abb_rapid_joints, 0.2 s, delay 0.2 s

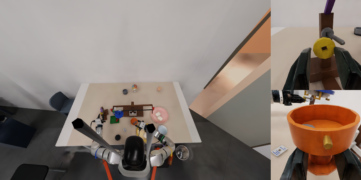R joints -43 -51 57 -6 42 -15 14, 304 18 114, 43 90 -8, 88 -40 26, 32. L joints -25 65 -54 34 -88 -49 -3, 377 363 100, 99 11 7, 11 -99 -1, 31. Camera -71 -6 1077, 63 2 -78, 3 -100 0
T_ROB_R: MoveAbsJ [-42.7,-51.1,57.1,-5.9,42.3,-14.8,14.0], vmax, fine, tool0;
T_ROB_R: g_MoveTo 32.0;
T_ROB_L: MoveAbsJ [-25.2,65.2,-54.1,33.9,-88.4,-48.7,-3.2], vmax, fine, tool0;
T_ROB_L: g_MoveTo 30.8;

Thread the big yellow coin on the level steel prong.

T_ROB_R: g_MoveTo 0.0;
T_ROB_L: MoveAbsJ [-22.3,68.9,-55.9,24.3,-83.1,-53.7,9.6], vmax, fine, tool0;
T_ROB_L: g_MoveTo 0.0;
